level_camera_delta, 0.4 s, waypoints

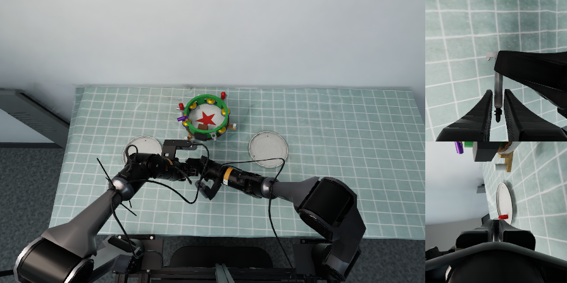R -72 756 240, -87 29 40, 25 95 -17, 8. L -91 746 204, 31 94 16, 95 -28 -16, 13. Camera 851, 0 92 39, 100 0 0

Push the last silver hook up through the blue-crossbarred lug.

R499498500501500501492 L500498499500500500518
